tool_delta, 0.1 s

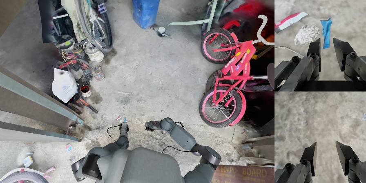R 74 1368 197, -54 84 5, 8 0 100, 32. L -123 1442 251, -2 72 69, 100 3 1, 20. Camera 1454, 0 93 38, 100 0 0

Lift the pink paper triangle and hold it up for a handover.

R482499487494501509501 L508503493497499504502
